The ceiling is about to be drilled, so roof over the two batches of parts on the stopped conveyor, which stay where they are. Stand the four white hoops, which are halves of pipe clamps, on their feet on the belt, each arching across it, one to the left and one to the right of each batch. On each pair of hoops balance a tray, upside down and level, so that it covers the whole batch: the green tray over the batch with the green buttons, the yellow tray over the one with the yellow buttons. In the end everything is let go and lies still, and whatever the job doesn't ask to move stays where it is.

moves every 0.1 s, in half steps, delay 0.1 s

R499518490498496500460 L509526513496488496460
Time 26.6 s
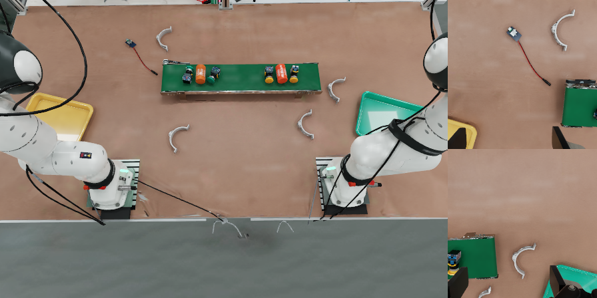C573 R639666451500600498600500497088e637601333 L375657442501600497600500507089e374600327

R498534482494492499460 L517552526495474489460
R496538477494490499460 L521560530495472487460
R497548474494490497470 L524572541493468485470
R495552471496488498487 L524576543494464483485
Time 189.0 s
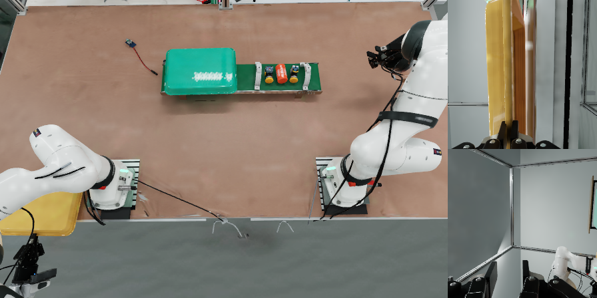C573 R644690408408462501462592500031e655632367 L296758233502500600501600500008e321674233

L502492500
L502496500
hold
hold
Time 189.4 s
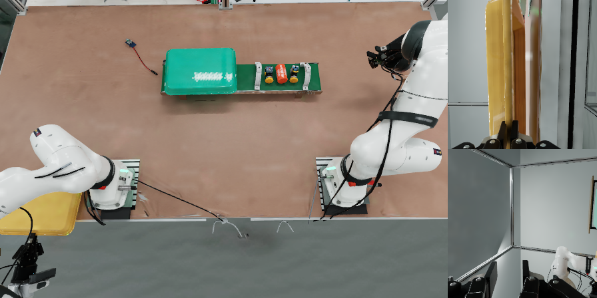C573 R644690408408462501462592500031e655632367 L297757233502499600501600501008e320673234

hold
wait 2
L494488497
L488474497
L480456498
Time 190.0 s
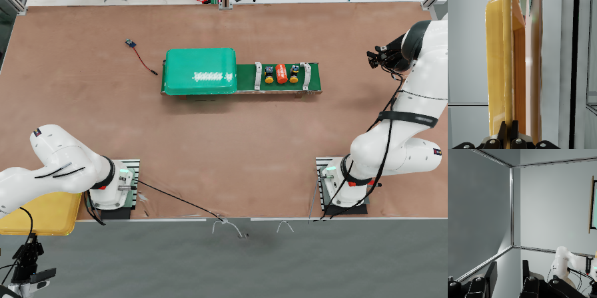C573 R644690408408462501462592500031e655632367 L297756233502498600500600502008e320672234

L470440497500498500492
L457428504500492498492
L445420510500486496492
L433428529501482494492
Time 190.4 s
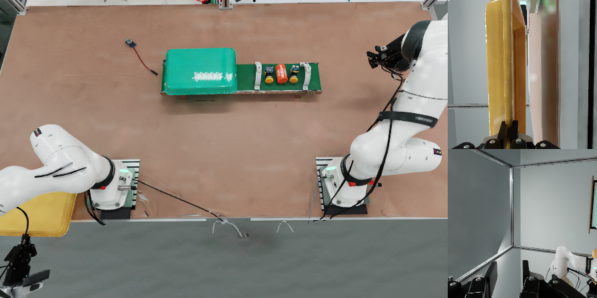C573 R644690408408462501462592500031e655632367 L293747233502498600498600502008e319668235

L423436546503480494492
L435454548503484494492
L437470560501490494492
L440480570499494494492
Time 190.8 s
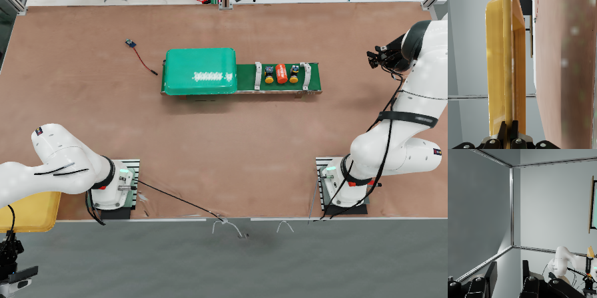C573 R644690408408462501462592500031e655632367 L286739239498496600497600504008e316659240

L440484572499496494492
L441484580499498494492
L441484586501500494492
L445484583501500494492
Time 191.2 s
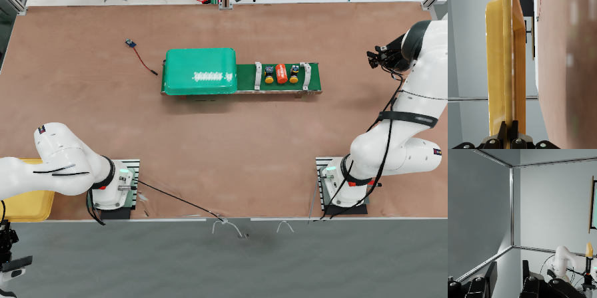C573 R644690408408462501462592500031e655632367 L280737251501495600497600505008e312654246

L449484585501502494492
L451486587499502494492
L453486584499502494492
L457486586499502494492
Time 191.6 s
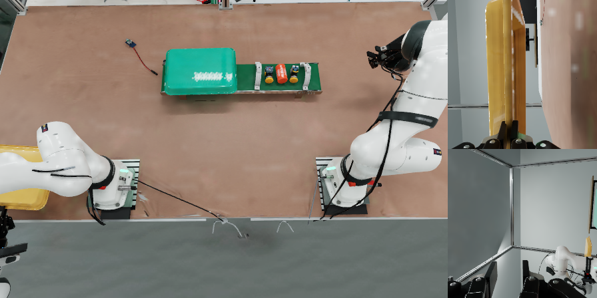C573 R644690408408462501462592500031e655632367 L276735264508494600498600507008e308650253

L460484590499502494492
L463486587499502494492
L466486591499502494492
L470486593499504494492
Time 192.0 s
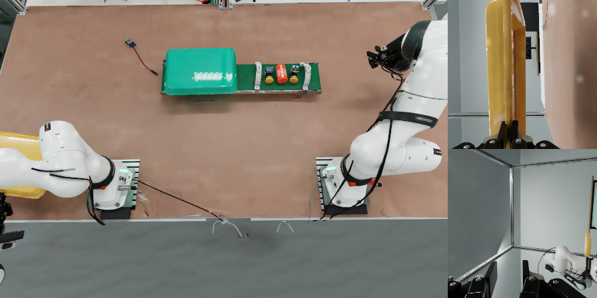C573 R644690408408462501462592500031e655632367 L274733277514492599498600508008e306646260

L471486589497502494492
L475486590497504494492
L478484592497504494492e494466554
L481484588497504494492e495468552
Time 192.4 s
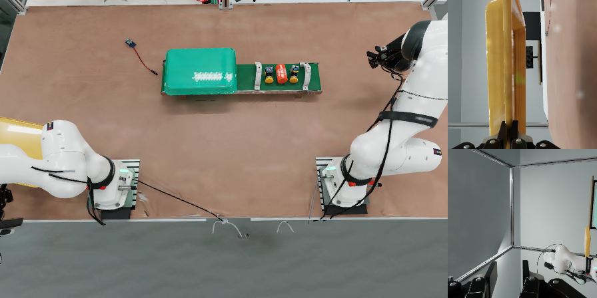C573 R644690408408462501462592500031e655632367 L273732291521491597499600509008e304643267

L484486593497504494492
L486488593497504494492
L489488589496504496492
L491486592496504496492
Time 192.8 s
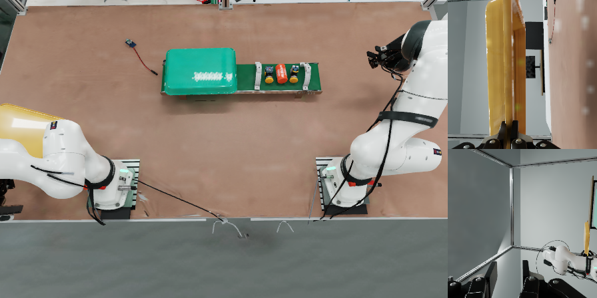C573 R644690408408462501462592500031e655632367 L275730304528490596500599510008e302640276

L493484592496506496492
L493484590496504496492
L496484592494506495492
L498482594494506495492
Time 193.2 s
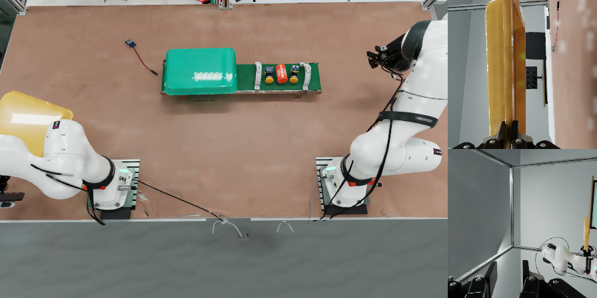C573 R644690408408462501462592500031e655632367 L277729317535489593501599511008e302636282

L499482590494506495492
L501480591492506495492
L502478593492506495492
L503478589492504495492
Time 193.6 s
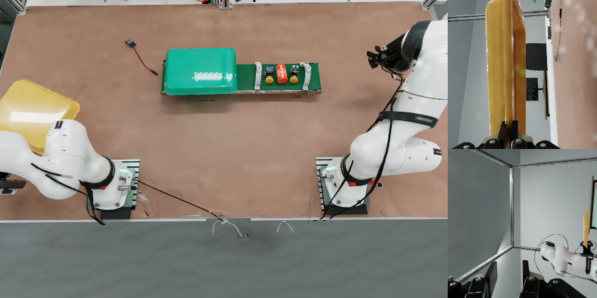C573 R644690408408462501462592500031e655632367 L281727330543489590502599511008e304633289

L505476591492504495492
L507476591492506495492
L507476587492506497492
L509474589494506497492
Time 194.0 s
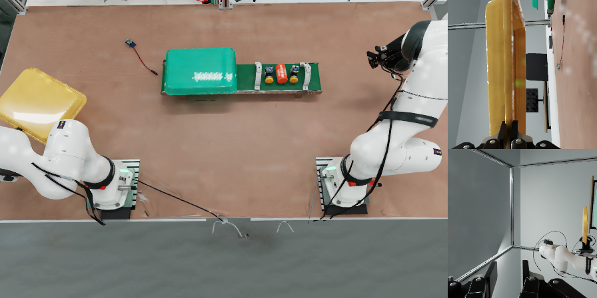C573 R644690408408462501462592500031e655632367 L286724343550489586503599511008e306629296

L511472592492506497492
L509472587492506495492
L511470590492506495492e528468541
L513468592492506497492e530470541
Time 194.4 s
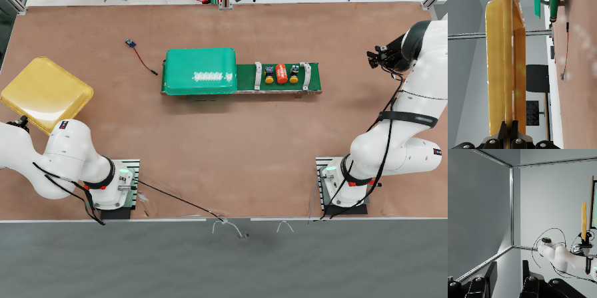C573 R644690408408462501462592500031e655632367 L292721355557489582504599511008e308626302

L511470588492506497492
L513468590492508497492
L513466590492508497492
L511464588492506497492
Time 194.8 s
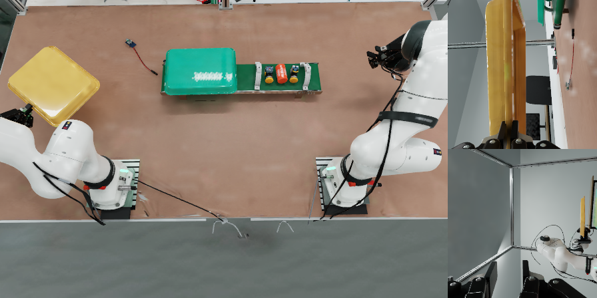C573 R644690408408462501462592500031e655632367 L298717367564490576504599510008e312623308

L511462588492506497492
L513460590492506497492
L511460588492506497492
L515460588492506497492
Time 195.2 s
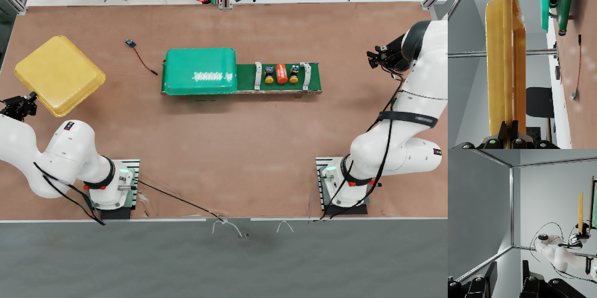C573 R644690408408462501462592500031e655632367 L303712378570490571505599509008e315620313

L519462590492508497492
L514466580492504497492
L512470574494504497492
L509472565494502499492
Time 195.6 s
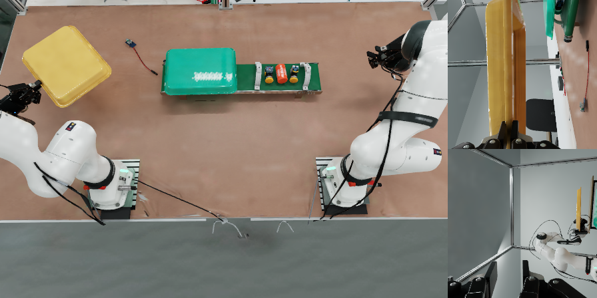C573 R644690408408462501462592500031e655632367 L310708388576490565506599509008e319618317

L504474559494502497492
L497478552492500497492
L493478548492498497492
L489482543494496499492
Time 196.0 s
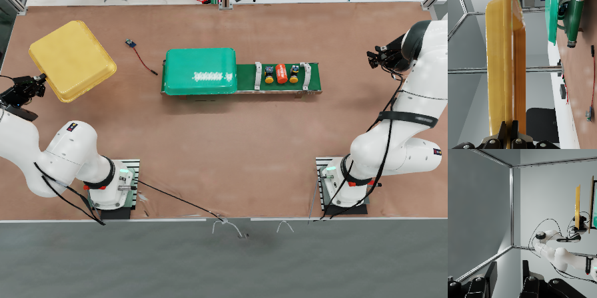C573 R644690408408462501462592500031e655632367 L315706393579490561506599508008e321617319

L486482541494496499492
L486482541494496499492
L484482541494496497492
L484482541494494497492
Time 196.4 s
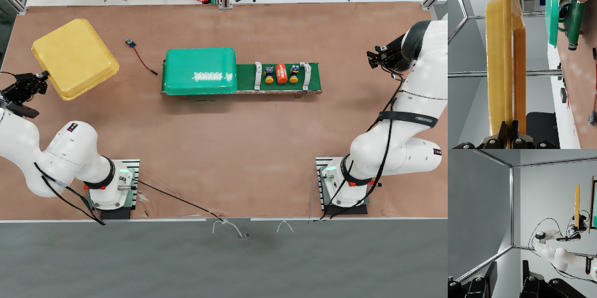C573 R644690408408462501462592500031e655632367 L317705395580490559506599508008e321617320

L484482543494494497492
L480484538492494497492
L476486534492494499492
L473486529494492499492
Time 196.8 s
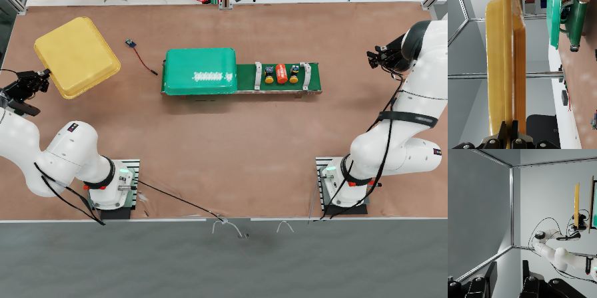C573 R644690408408462501462592500031e655632367 L319705396581490557507599508008e322616320

L471486529494492499492
L471486527494492499492
L471488527494492497492
L475488524494494497492
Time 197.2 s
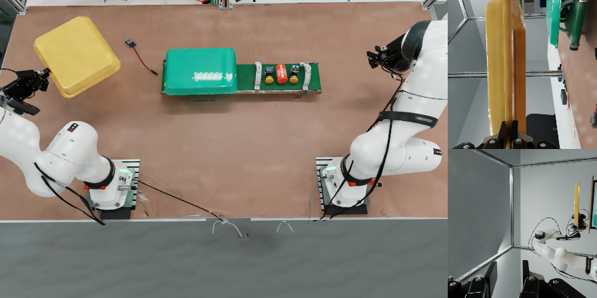C573 R644690408408462501462592500031e655632367 L317704398580491559506600507008e322616321

L482492514
L489496507
L494498501
L498500498
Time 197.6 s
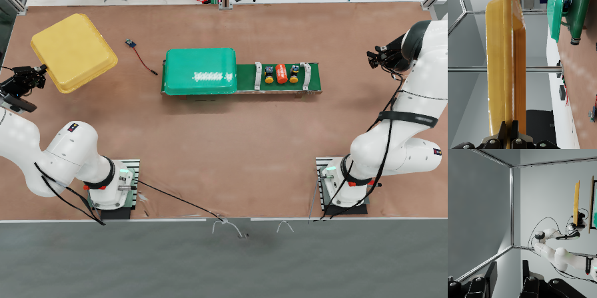C573 R644690408408462501462592500031e655632367 L315703400579492560507600505008e323616320

hold
hold
hold
hold
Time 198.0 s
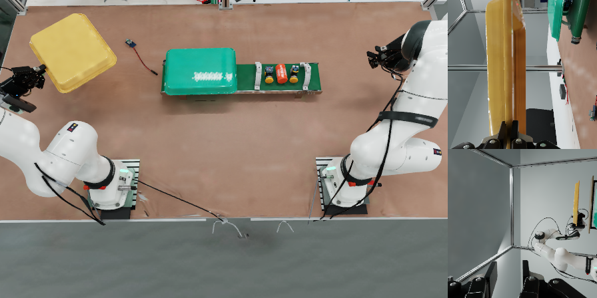C573 R644690408408462501462592500031e655632367 L315703400579491560507600505008e323616320

L502502498
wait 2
L523494512500506500492
L545484529500512500492
L564476541500518500492
L575472550500522502492
L579468552500524504492
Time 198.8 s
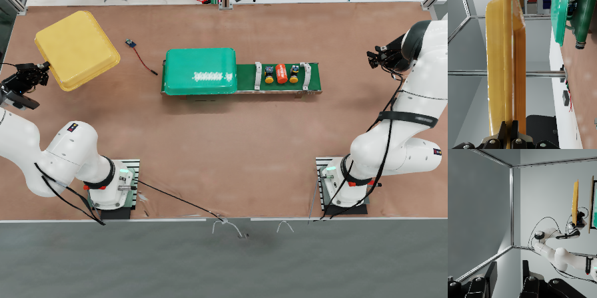C573 R644690408408462501462592500031e655632367 L322701404583489555509599505008e324616322

L577464554500524504492
L554472540500518504492
L552474538500518504492
L557474536500518504492
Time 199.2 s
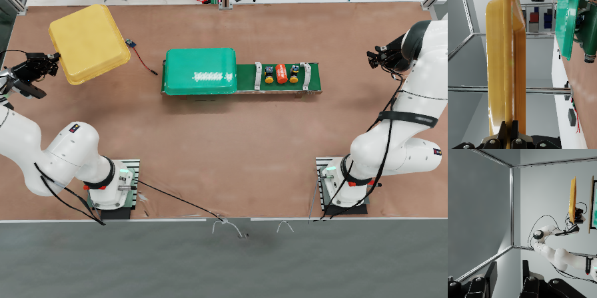C573 R644690408408462501462592500031e655632367 L334697411589489545510599505008e327614325

L559474536500518504492
L568470539500520504492
L576468540500522504492
L574470538499520506492
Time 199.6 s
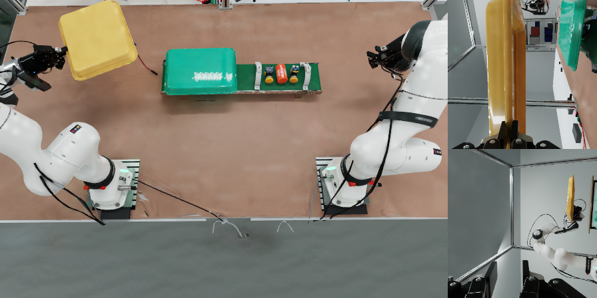C573 R644690408408462501462592500031e655632367 L344693415593489536511599504008e330614328

L579470536499522506492
L581470535500522504492
L577472532500520504492
R486496503500494498500 L579474530502520504492
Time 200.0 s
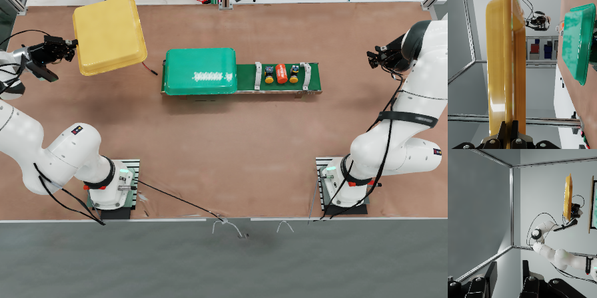C573 R644690408408462501462592500031e655632367 L357689420596489525511599502008e334613331

R473492505503490494500 L581474529502520504492
R463488506503486492500 L578476528502520504492
R451486507503482490500 L582476527500520504492
R443486508503480488500 L584476525500520504492
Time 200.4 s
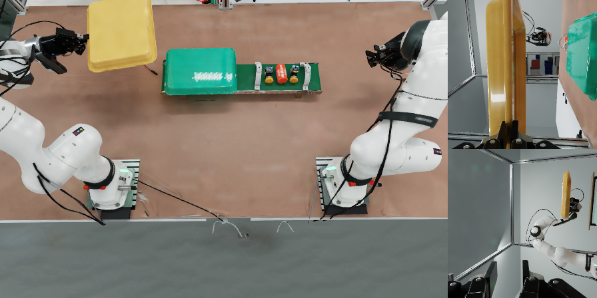C573 R641689409407462496462593500031e653631366 L370686423598489514511599502008e338613334

R441488510501480486500 L582478523502520504492
R438486512501480486500 L585480519502520504492
R436486513499480486500 L587480517502520504492
R438486512497482486500 L583482515502520504492
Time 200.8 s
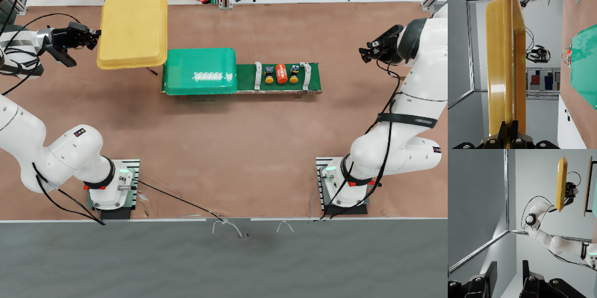C573 R632686410407466486466594500031e649628366 L383683424599489504511599500008e341612337

R436484512497482486500 L585484511502520502492
R436484512497482486500 L588486509502520502492
R438484512499482486500 L584488509502520502492e534504526
R438486514500482484500 L586490507502520502492e535504528
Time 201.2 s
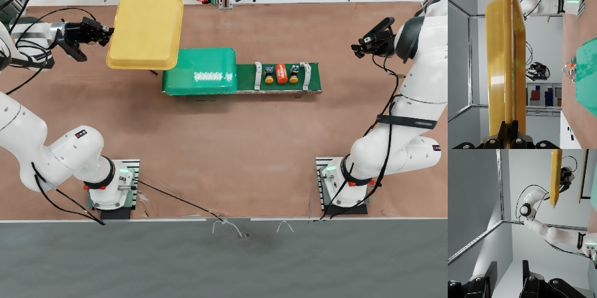C573 R623683411407470477470595499031e645626364 L397681424599489493511599499008e345612340

R436486513500480484500 L588492507502520502492
R438486514498482484500 L584492507502520502492
R436486513498482484500 L584494503502520502492
R436486513498482484500 L586494501502520502492
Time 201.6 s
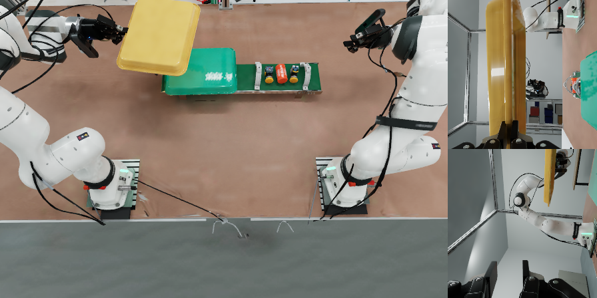C573 R615681413408475468474597498031e641623363 L411680422598490482510599498008e350612342

R438486514499482486500 L582496500500518500492
R436486513499482486500 L585500497500520500492
R436488513499482486500 L587502495500520500492
R438488514500482484500 L583502497502520498492
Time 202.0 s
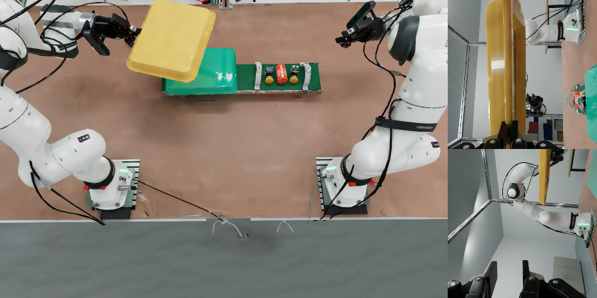C573 R606678414411479460478598498031e637622362 L424679420596490473509600497008e354613344

R436488515500482484500 L585504493502520498492
R436486515500482484500 L585504491502522500492
R438488516500484484500 L582506488502520500492
R436488515500484484500 L582506484502522500492
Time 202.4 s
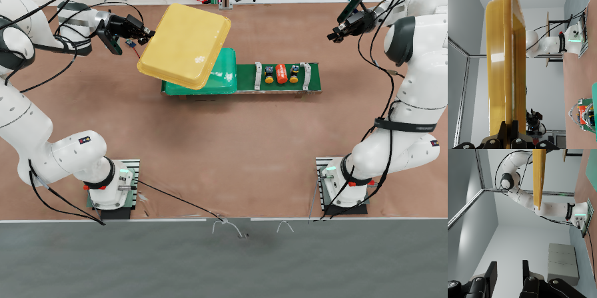C573 R597675415414484451483598498031e634622362 L438678416593490464510599496008e358614347

R436488515500484484500 L582508480502522500492
R438488516499484486500 L578508480502522500492
R436486517499484486500 L579510476502522500492
R434488519499484486500 L579510472504524502492
